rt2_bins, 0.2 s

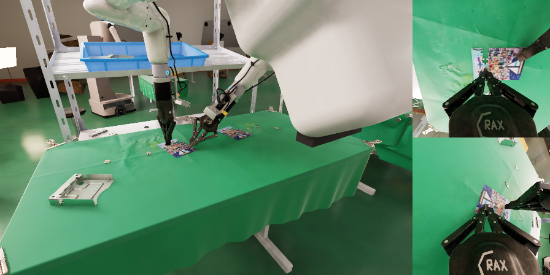R 340 90 15, 3 71 -71, 73 47 50, 0. L 418 154 14, 1 -3 -100, -97 -22 0, 0. Camera -345 385 381, 81 -43 -40, -47 -88 0

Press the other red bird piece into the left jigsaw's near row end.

0 128 127 138 128 129 128 255 128 128 140 129 128 128 255
